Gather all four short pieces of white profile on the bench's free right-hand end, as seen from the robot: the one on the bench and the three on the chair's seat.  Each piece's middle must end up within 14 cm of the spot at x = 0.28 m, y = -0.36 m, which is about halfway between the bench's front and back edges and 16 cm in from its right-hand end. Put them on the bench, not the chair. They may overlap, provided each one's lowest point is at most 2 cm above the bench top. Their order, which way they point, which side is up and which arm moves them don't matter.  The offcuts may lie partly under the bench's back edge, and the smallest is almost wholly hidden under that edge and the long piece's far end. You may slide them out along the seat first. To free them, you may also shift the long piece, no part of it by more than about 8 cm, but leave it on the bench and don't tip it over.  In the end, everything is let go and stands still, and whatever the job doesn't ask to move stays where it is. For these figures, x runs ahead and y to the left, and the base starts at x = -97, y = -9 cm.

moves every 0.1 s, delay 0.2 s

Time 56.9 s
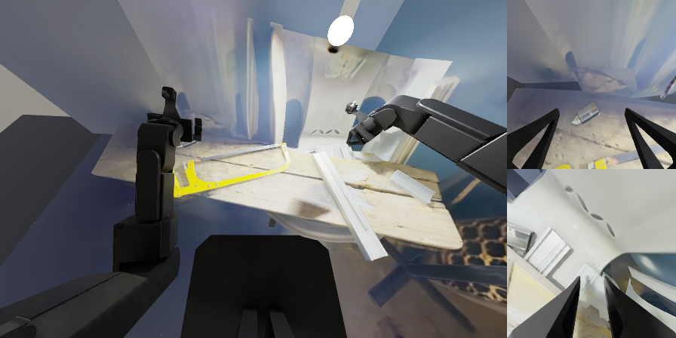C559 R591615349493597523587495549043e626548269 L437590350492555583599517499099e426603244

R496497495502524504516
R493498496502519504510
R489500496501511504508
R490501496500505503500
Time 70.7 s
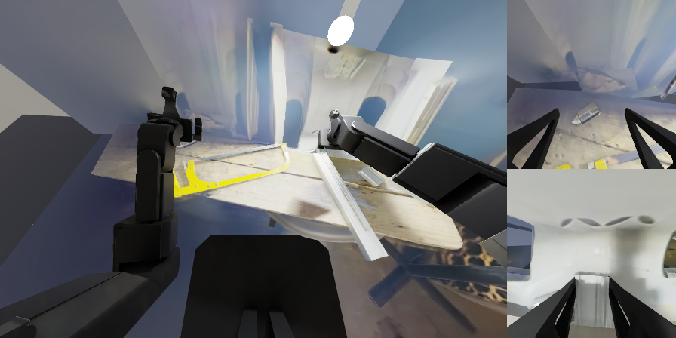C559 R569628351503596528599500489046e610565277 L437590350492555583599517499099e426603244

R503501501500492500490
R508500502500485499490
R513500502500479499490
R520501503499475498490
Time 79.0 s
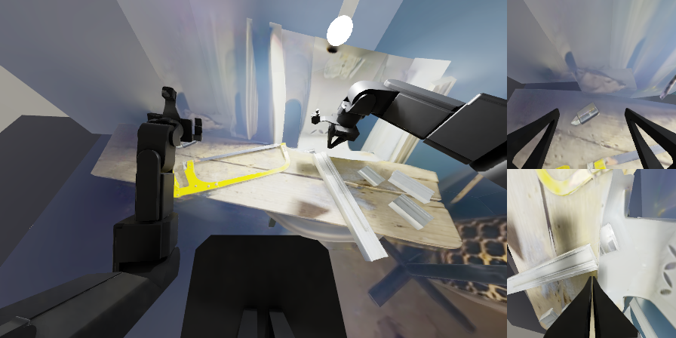C559 R557608339486597481518522596000e612543289 L437590350492555583599517499099e426603244

R501510515500503498500
R500503508
R500500504e496492505
R500498502e499491504
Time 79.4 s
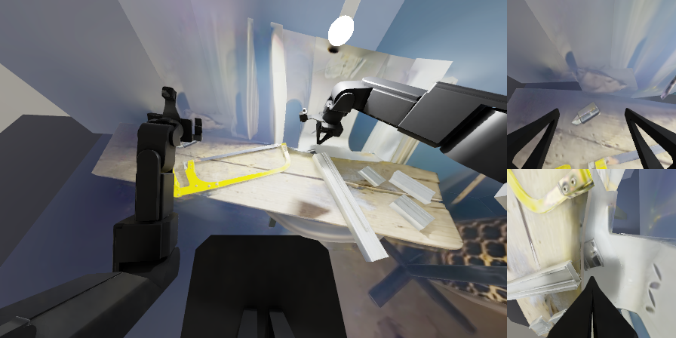C559 R557614344490597480519522596000e603541297 L437590350492555583599517499099e426603244

R503494504
R501493505
R501493505
R500495503
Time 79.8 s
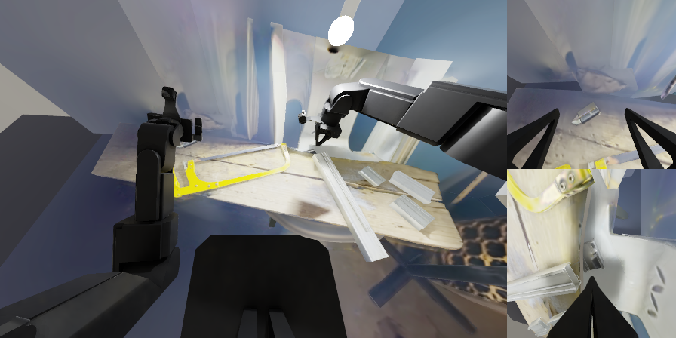C559 R557615344491597479518522596000e602540298 L437590350492555583599517499099e426603244

R499497502
hold
hold
hold
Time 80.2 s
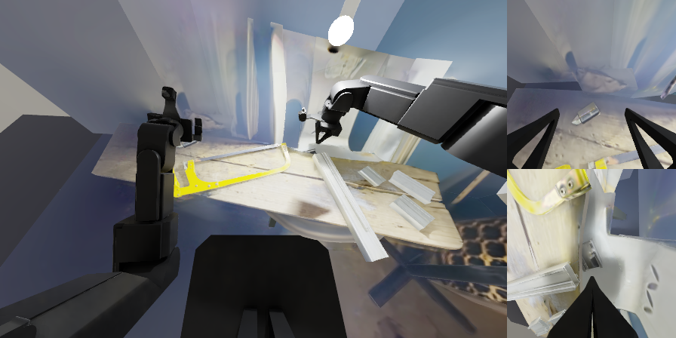C559 R557613345490598480518521596000e602539298 L437590350492555583599517499099e426603244

R498506500
R496512500
R495521498
R492527496e487507507
R492528491e488507505
R500524491498498497500
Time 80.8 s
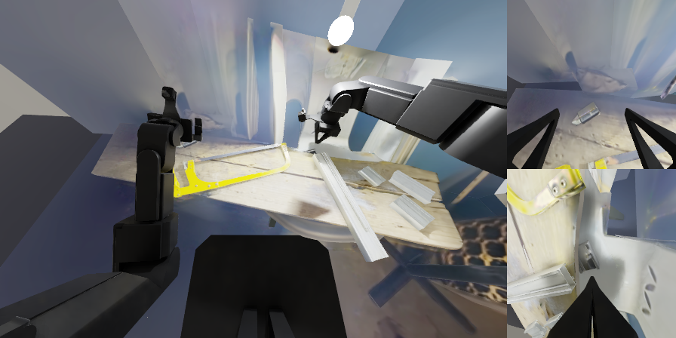C559 R554617346487598482519520596000e601540299 L437590350492555583599517499099e426603244

R501520494
R500522494
R498522492
R498519494
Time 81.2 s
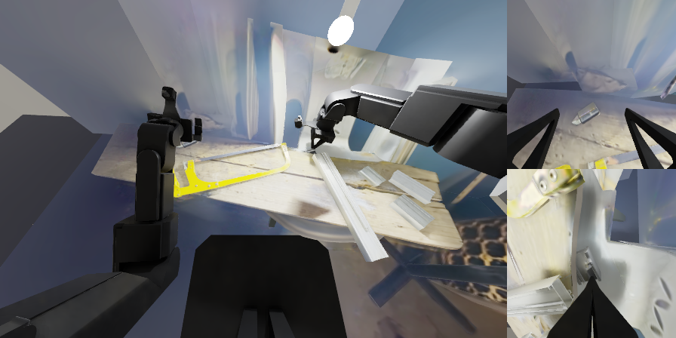C559 R555623344489598482518520596000e599541300 L437590350492555583599517499099e426603244

R499513496
R499510496
R499509496
R499508496
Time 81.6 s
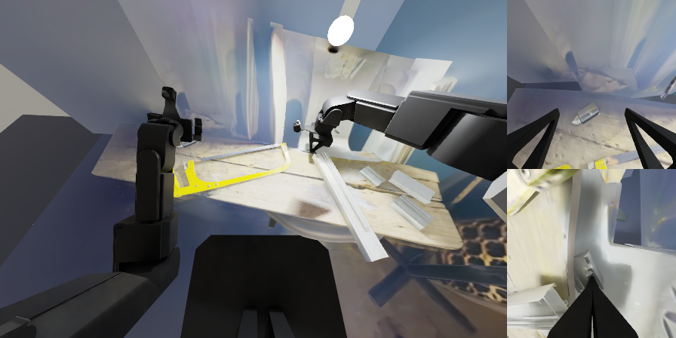C559 R555626344489598482519520596000e598543300 L437590350492555583599517499099e426603244

R499507496
R498507496
R499506496
R499506496
R499506496
R499506496
R499506496
R499506496
R499506496
R499506496
R496503497500500500500
R494499499502500500500
R490500504505500501500
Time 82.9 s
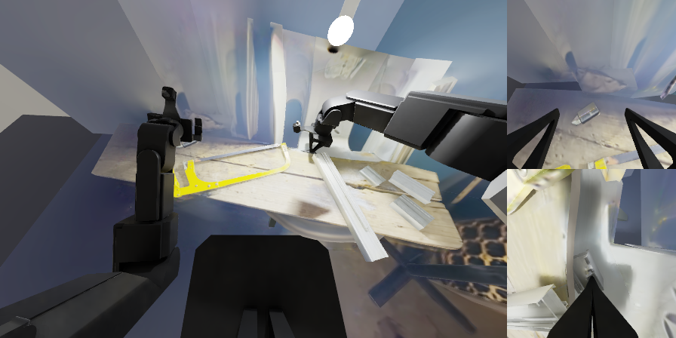C559 R555626344490598482518520596000e598543300 L437590350492555583599517499099e426603244

R488500509508500502500
R494501515510501502500
R499501519512501503500
R508501519512502503500
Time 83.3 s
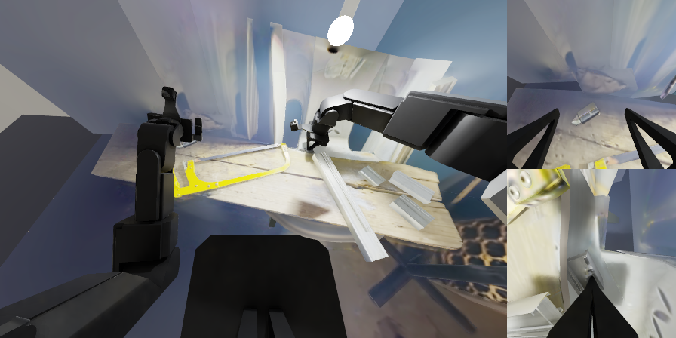C559 R552626349489599493519509598000e598544299 L437590350492555583599517499099e426603244

R515501516512502502500
R522501514512502502500
R525502512511502502500
R522502508507503500500
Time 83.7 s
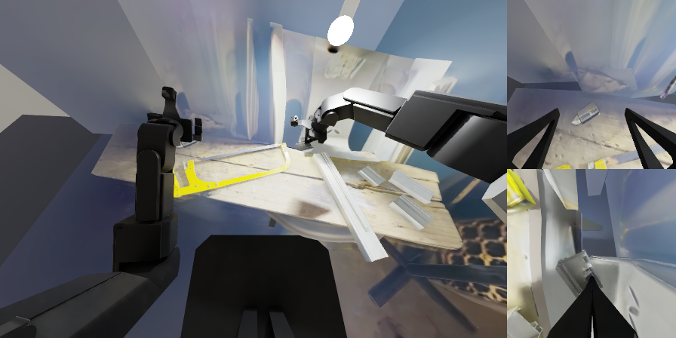C559 R553626357484598512520491598000e600544298 L437590350492555583599517499099e426603244

R516501504504502500500
R509500501
R508500499
R507492499
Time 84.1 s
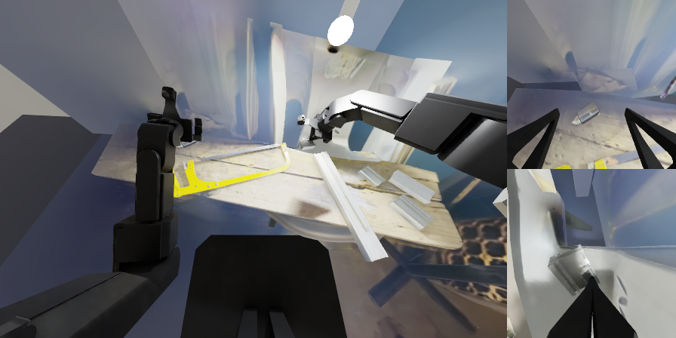C559 R557626360484597520522484596000e603544296 L437590350492555583599517499099e426603244

R507484499
R504477500501507502514
R500473502503514503508
R495476501504522506521e518512481
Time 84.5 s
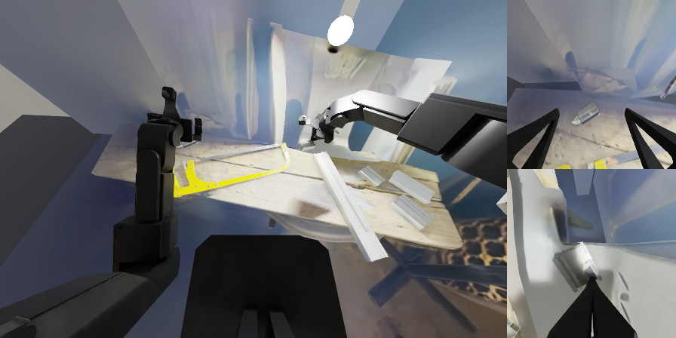C559 R559624359485597519526485595001e606544294 L437590350492555583599517499099e426603244

R492485495503529509514
R490492491502532510526
R489489493503532509518
R487485496504533510527
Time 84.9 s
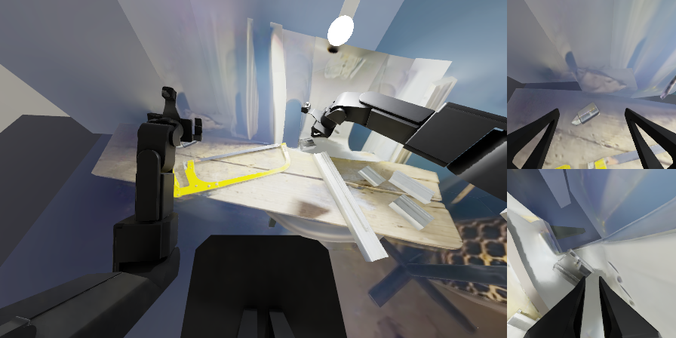C559 R558619360489595529565485574028e610550288 L437590350492555583599517499099e426603244

R485487495504533510518
R482490494504531510526
R477489495504529510518
R481489497503525508520e480525499
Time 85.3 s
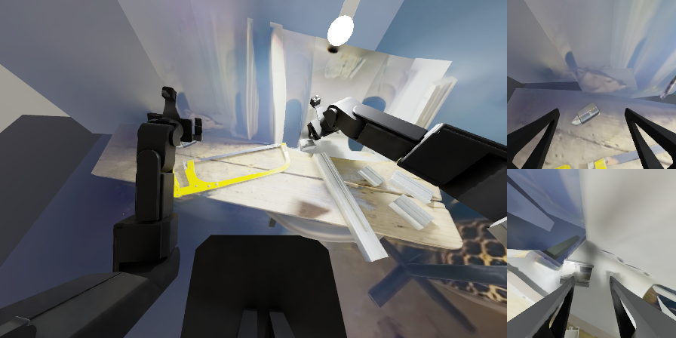C559 R558617359497593537594489534057e609558284 L437590350492555583599517499099e426603244

R486490499503520507511e482520500
R490493500502514506510
R494494501502508503505
R497493502502503502500
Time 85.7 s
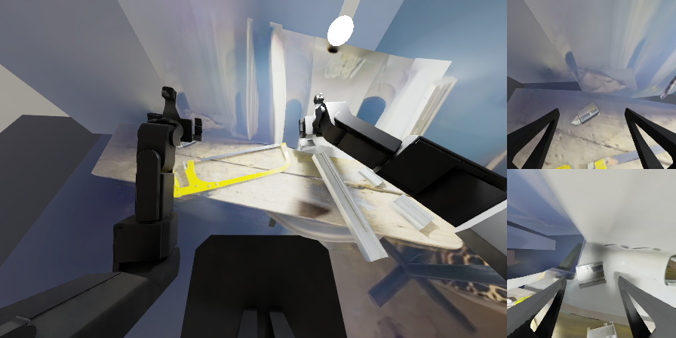C559 R553615357503592540600498496081e602567283 L437590350492555583599517499099e426603244

R497495502
R498495501
R499495502
R499495502
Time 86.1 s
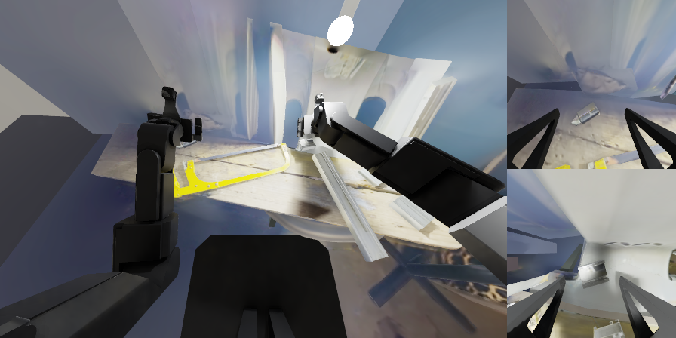C559 R552614357504591541600499493083e601568283 L437590350492555583599517499099e426603244

R499496502
R500497501
R500498501
hold
hold
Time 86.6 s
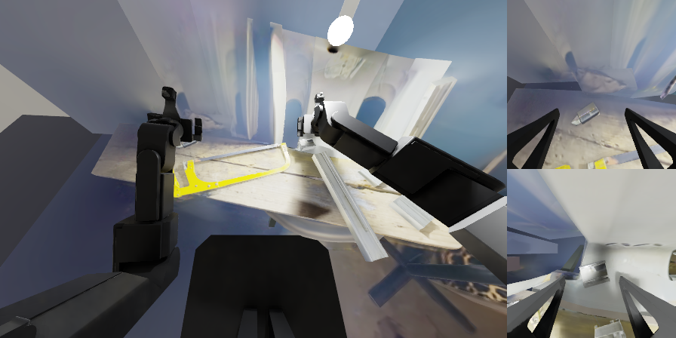C559 R551614357503591541600500493083e600568283 L437590350492555583599517499099e426603244

hold
R500508500500502500500
R499515498500503500500
R498524497500503500505
R498533494498503500505
R500534494497502499500
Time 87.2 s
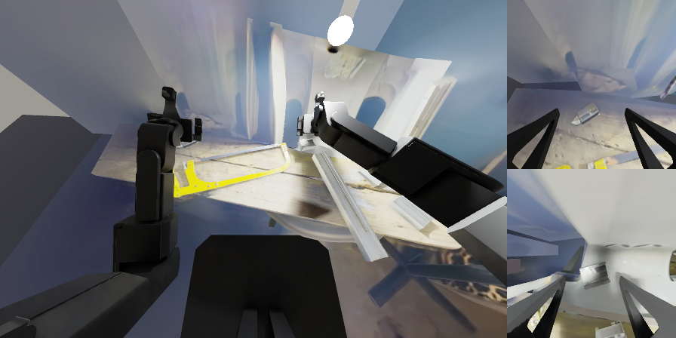C559 R551615358503590543600501491085e600570283 L437590350492555583599517499099e426603244

R501529497
R501524498
R501522497
R501516497
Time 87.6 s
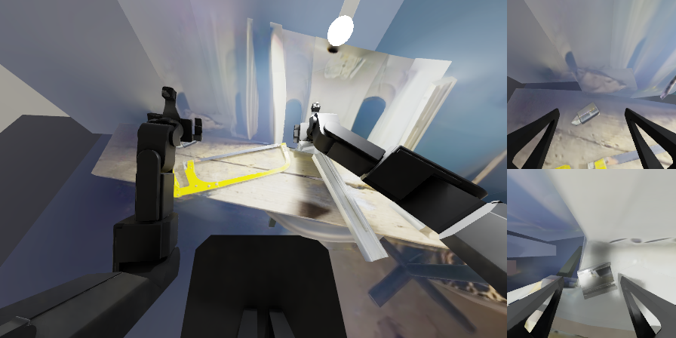C559 R551624357504590543600500490087e597573281 L437590350492555583599517499099e426603244

R500511497
R499508497
R499507497
R499507498499500500460
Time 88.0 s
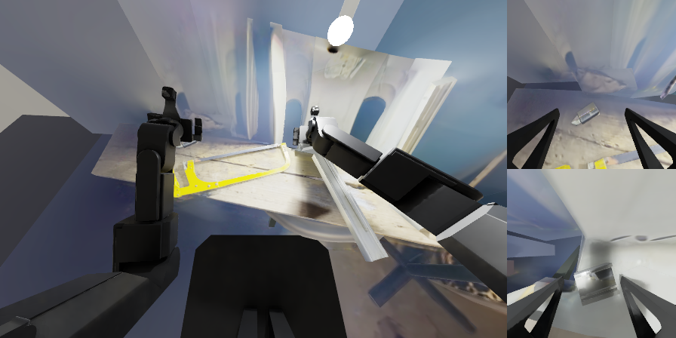C559 R551626357505591542599500490087e597574281 L437590350492555583599517499099e426603244

R499507497499500500460
R499507498499501500460
R500505498499500500460
R500505498499500500460
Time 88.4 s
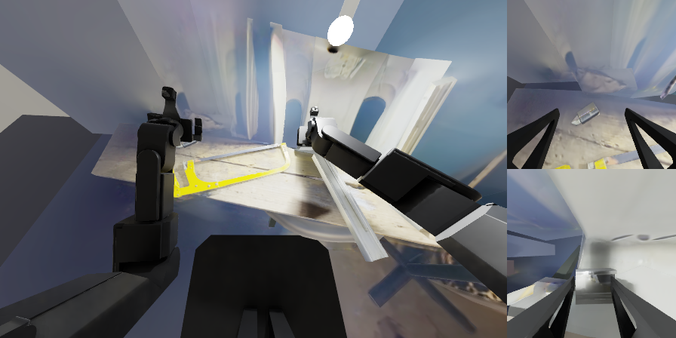C559 R551627357504591542599500490049e596575281 L437590350492555583599517499099e426603244

R501505498499500500460
R501504498499500500460
R501497498
R501490498
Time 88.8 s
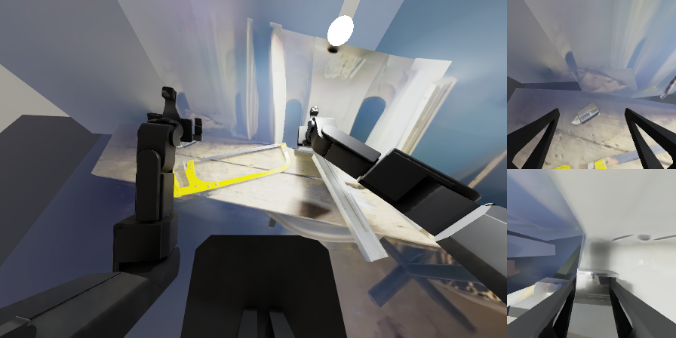C559 R551627357504591542599500490049e596575281 L437590350492555583599517499099e426603244

R501472500
R500455503
R501446510505498499490
R502446513507498499490
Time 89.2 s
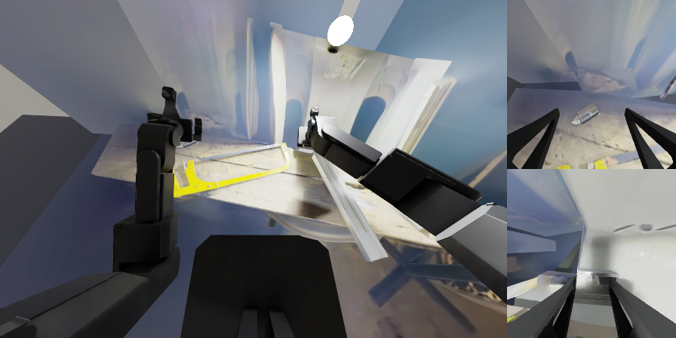C559 R550625354504593536599501488049e597574281 L437590350492555583599517499099e426603244

R501462508505499499490
R502474504504499499490
R503483505504499499490
R503486506504499499490
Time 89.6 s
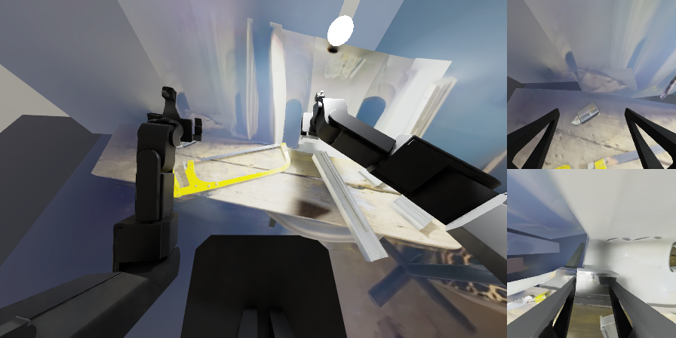C559 R550611355504592538599501488049e599568285 L437590350492555583599517499099e426603244

R504488505503499499490e505490504
R503488505503499499490e505490505
R504487506503499498490
R503487506504499499490
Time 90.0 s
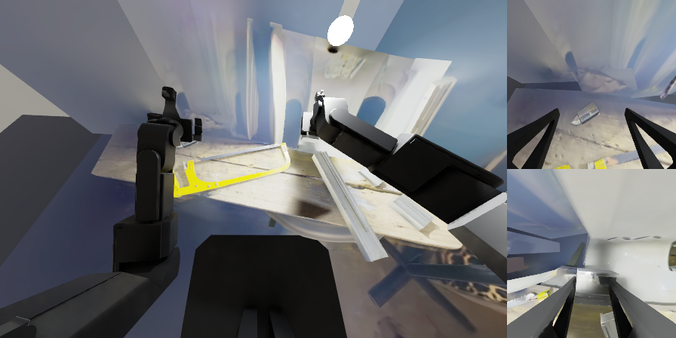C559 R550611355503592538599501489049e600567285 L437590350492555583599517499099e426603244

R502491504
R502497501
R501499501
hold
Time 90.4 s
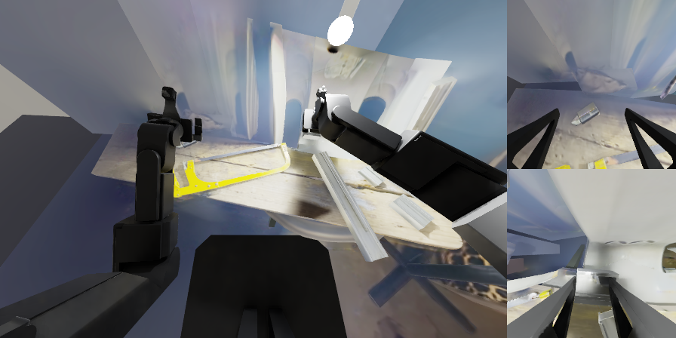C559 R551608356504591541599500489049e601565286 L437590350492555583599517499099e426603244

hold
hold
hold
hold
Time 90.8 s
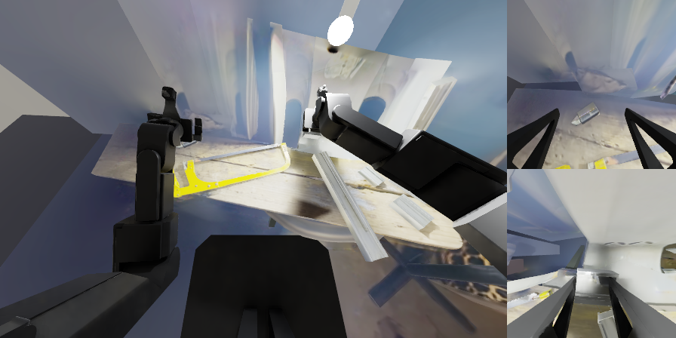C559 R551607356504591541599500490049e602565285 L437590350492555583599517499099e426603244

R505501492
R509500484
R519502467
R523506453
R530506440e541495460
R532502436e544490455
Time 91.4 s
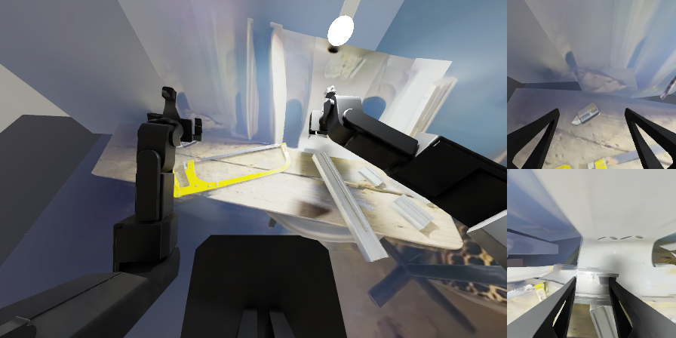C559 R558606346505591542599500489049e610563278 L437590350492555583599517499099e426603244

R534500432
R531503430
R531500432
R533497434
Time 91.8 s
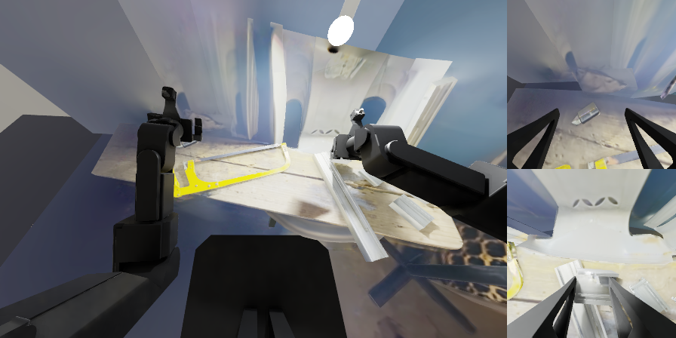C559 R572607321505591541599499489049e626557258 L437590350492555583599517499099e426603244

R532498439
R529499443
R521508460
R514518472
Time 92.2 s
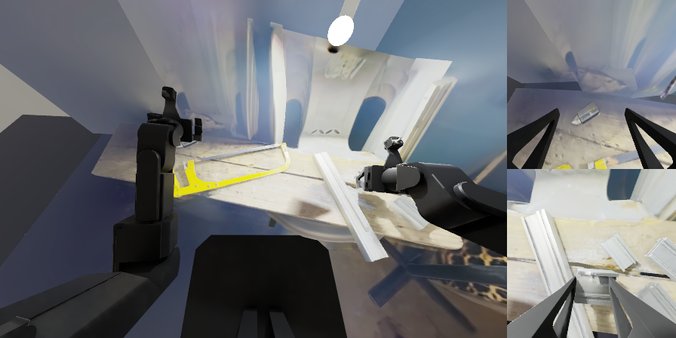C559 R584607300504591542599501489049e637549238 L437590350492555583599517499099e426603244

R506526487
R505530493e495518489
R505526499e495520492
R502523497498502501490
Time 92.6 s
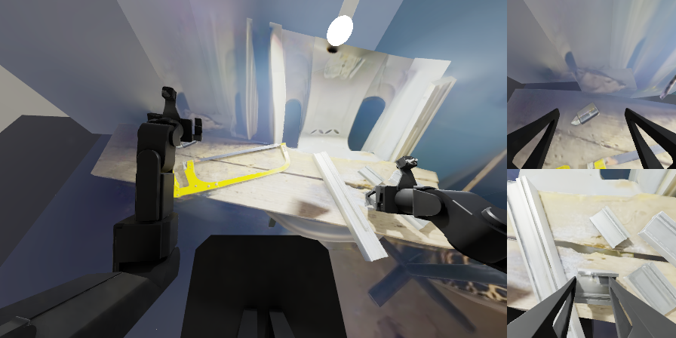C559 R588611290503591542600500492049e640543229 L437590350492555583599517499099e426603244

R502514498
R503509498
R500507498499501500520
R500507498499501500520
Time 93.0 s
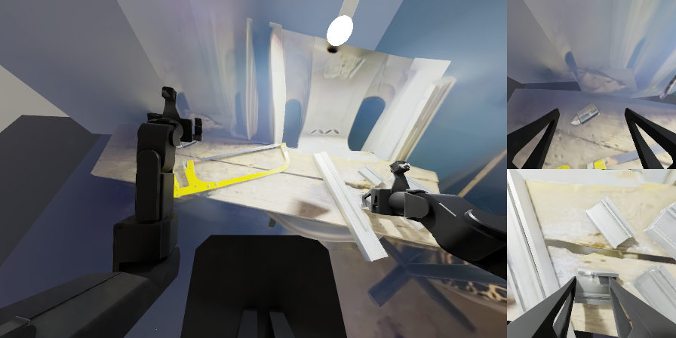C559 R588616290504591542600500491048e639546227 L437590350492555583599517499099e426603244

R500507499499501500518
R500507499
R501505499
R501503499
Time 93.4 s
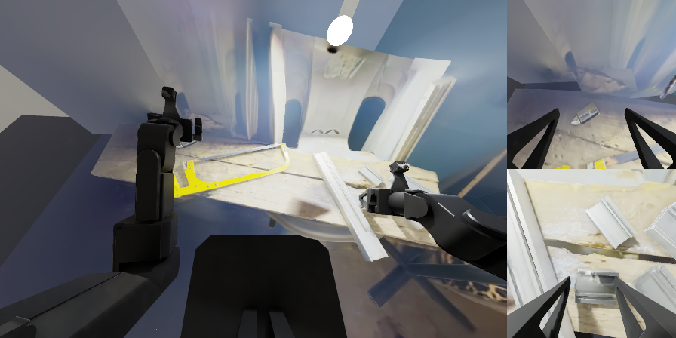C559 R588617291504591542600500491066e639547227 L437590350492555583599517499099e426603244

R500503498
R500503499
R500502499
hold
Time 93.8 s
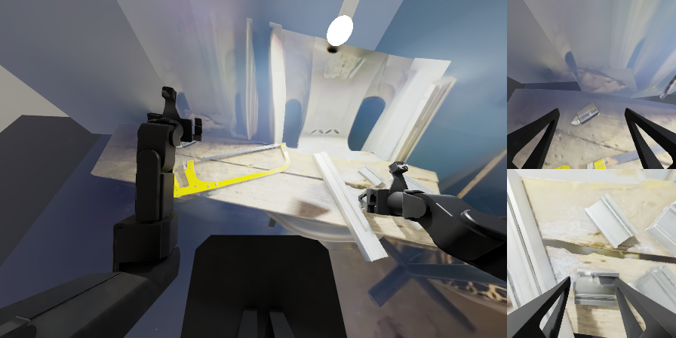C559 R588618290504591541600500490066e638547227 L437590350492555583599517499099e426603244

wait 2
R500493500
R500486500
R499468499
R500451499502497500500
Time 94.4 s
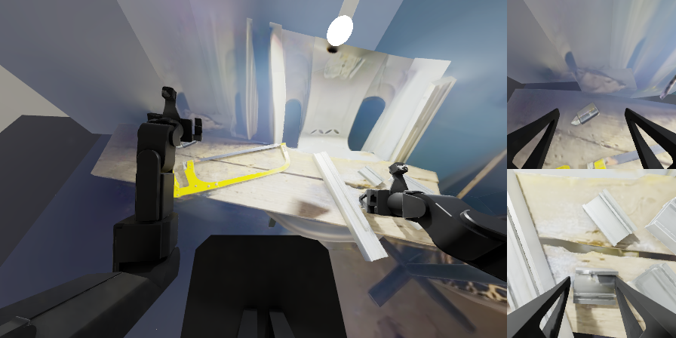C559 R589618290504592540599500489066e639546227 L437590350492555583599517499099e426603244

R504446484502486500500
R506450466500477500500
R517457453496473495500
R515457455497470494500e448342575
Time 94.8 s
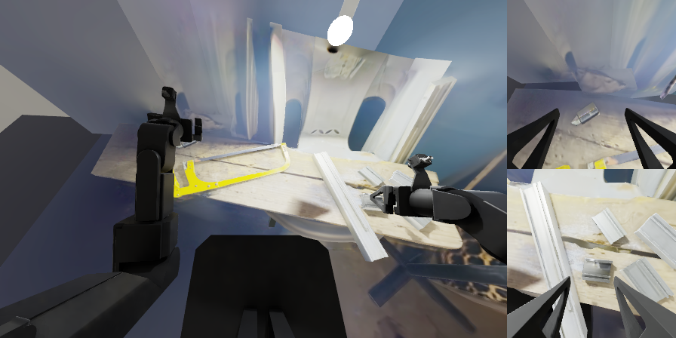C559 R589603284497591540600504498066e640525229 L437590350492555583599517499099e426603244

R517467452494476494500e446391549
R518477456492484494500
R504486478498491500500
R508490485498495498500
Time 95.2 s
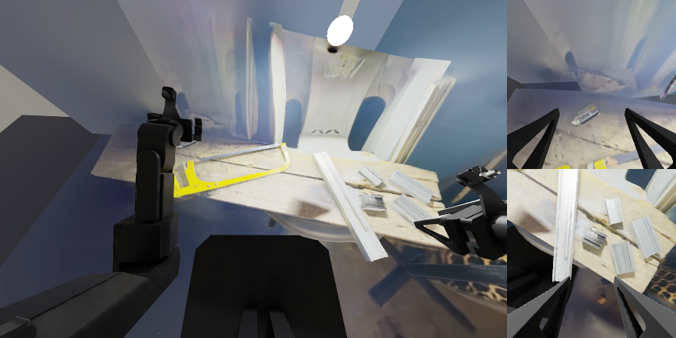C559 R593588267485593534593501537066e627472250 L437590350491555583599517499099e426603244

R503494496
R503497500
R502498502
R501497502
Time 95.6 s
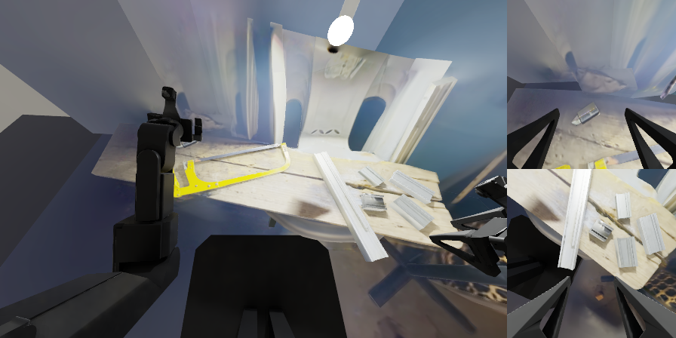C559 R594586262484594531591502541066e623467252 L437590350492555583599517499099e426603244

R501498502
R501497502
R501498501
hold
hold
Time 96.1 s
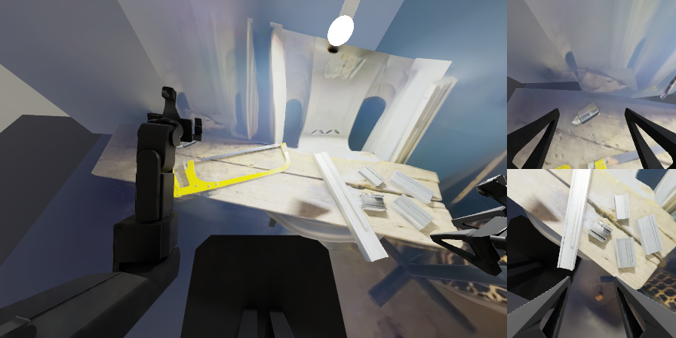C559 R595585263485594531591501541066e623466252 L437590350492555583599517499099e426603244

hold
hold
hold
hold
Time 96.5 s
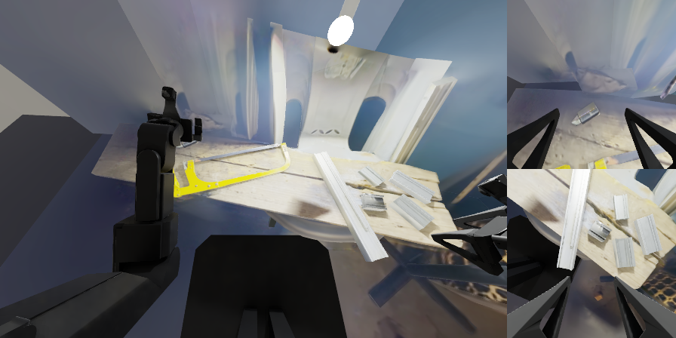C559 R595585263485594531591501541066e622466252 L437590350492555583599517499099e426603244

hold
hold
hold
hold
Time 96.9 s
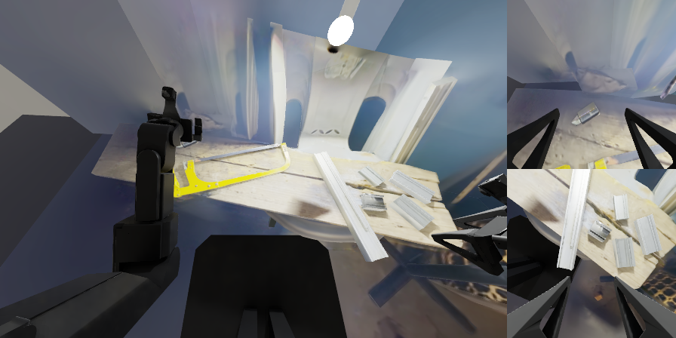C559 R595585263485594531591501541066e622466252 L437590350492555583599517499099e426603244

hold
hold
hold
hold
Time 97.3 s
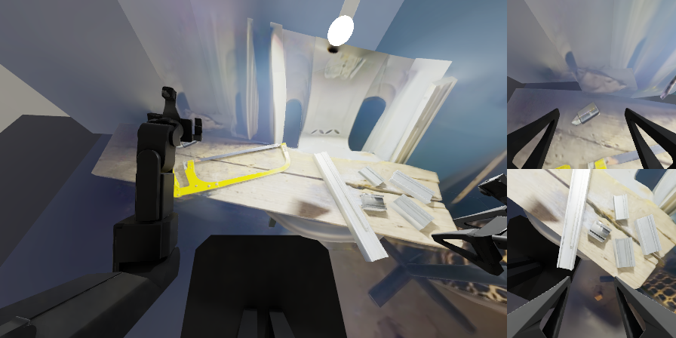C559 R595585263485594531591501541066e622466252 L437590350492555583599517499099e426603244

done
